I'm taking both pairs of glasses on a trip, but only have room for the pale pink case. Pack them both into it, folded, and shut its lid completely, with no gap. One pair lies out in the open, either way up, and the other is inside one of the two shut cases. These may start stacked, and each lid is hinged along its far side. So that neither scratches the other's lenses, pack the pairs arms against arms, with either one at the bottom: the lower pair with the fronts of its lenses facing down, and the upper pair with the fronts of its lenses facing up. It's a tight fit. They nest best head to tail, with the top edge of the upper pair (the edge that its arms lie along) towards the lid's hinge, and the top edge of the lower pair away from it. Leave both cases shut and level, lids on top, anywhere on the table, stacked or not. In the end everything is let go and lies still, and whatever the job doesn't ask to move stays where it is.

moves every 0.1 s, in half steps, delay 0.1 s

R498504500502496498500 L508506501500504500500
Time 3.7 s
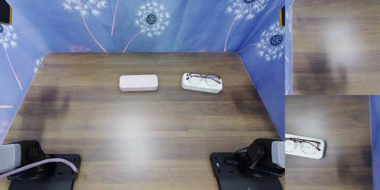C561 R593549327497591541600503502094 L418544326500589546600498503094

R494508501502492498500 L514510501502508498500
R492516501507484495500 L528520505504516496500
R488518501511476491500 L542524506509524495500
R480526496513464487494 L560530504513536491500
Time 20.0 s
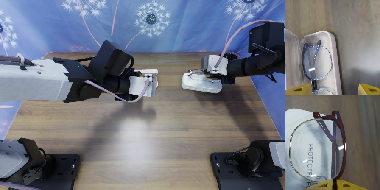C561 R559605334458579544508454589001 L503605313553574541497550413036

L483528494505494513493
L485524492503494510493
L485520492503494508493
L485520492501496508493
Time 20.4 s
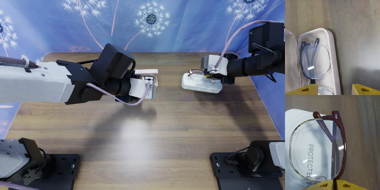C561 R559605334458579544508454589001 L503606313551575542496551414026

L485520490501496508493
L489516493501496506493
L492510495502496504493
L496504500500498502493
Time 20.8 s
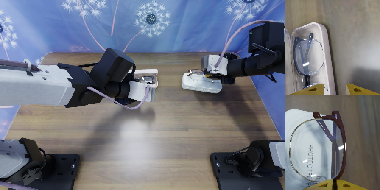C561 R559605334458579544508455589001 L502609312549576543495552415015

L498500502500498500494
hold
hold
hold
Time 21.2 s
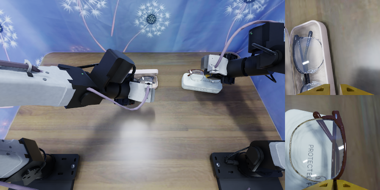C561 R559605334458579544508455589001 L501609312548576544495552415007

hold
L497508508498496500500
L496516518498494500500
L497532530498492502500
L496542540498488504500
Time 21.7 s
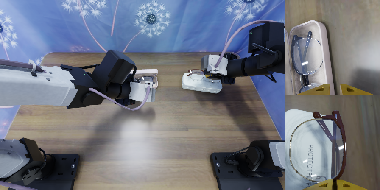C561 R559605334458579544508455589002 L502611313548576544496552415007

L493534548500486500495
L494518554504486496495
L498498558509486491500
L498494558509488491500
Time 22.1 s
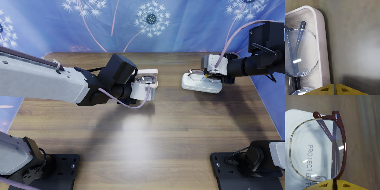C561 R559605334458579544508454589002 L501618318545577546500551414000

L498494554509488491500
L499494550509490493500
L497494544507492495508
L496494538506492497508
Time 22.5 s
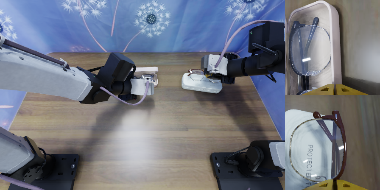C561 R559605334458579544508454589002 L501618324546573551506555416000

L496492536506492497517
L496490536506492497513
L494490534504492496518
L494490534504494496513
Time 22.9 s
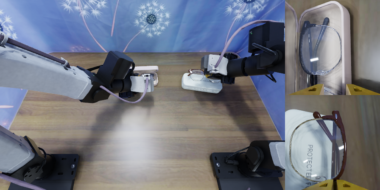C561 R559605334458579544508454589002 L502617327547570554509557418020

L494492534504494496518
L495492532504494496512
L495494528504494498506
L496498522
